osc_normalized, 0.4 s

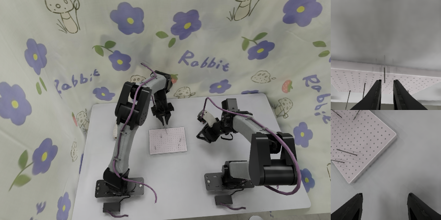R 211 -143 73, 18 56 -81, 71 -64 -29, 46. L 294 25 42, -46 -11 -88, 22 -97 1, 12. Camera -149 37 898, 52 -2 -86, -6 -100 -1

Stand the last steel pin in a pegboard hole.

[0.000, 0.000, 0.000, 0.000, 0.000, 0.000, -0.04, -0.003, 0.006, -0.072, 0.012, 0.013, 0.000, 0.72]
